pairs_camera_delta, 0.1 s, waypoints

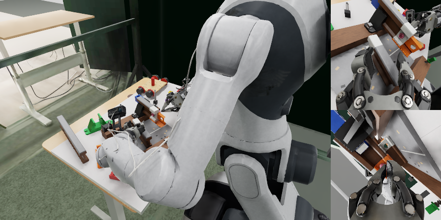R -14 4 1027, -83 55 -9, 54 83 12, 0. L -118 66 907, 17 -31 94, 91 -31 -27, 45. Camera 698, 0 -80 -60

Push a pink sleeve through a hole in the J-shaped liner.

R: position x=-6 y=-2 z=+0 rotation rx=-0.1 ry=+1.6 rz=-1.4 | L: position x=+0 y=+0 z=+0 rotation rx=-0.5 ry=-0.3 rz=+0.0 grip=+1
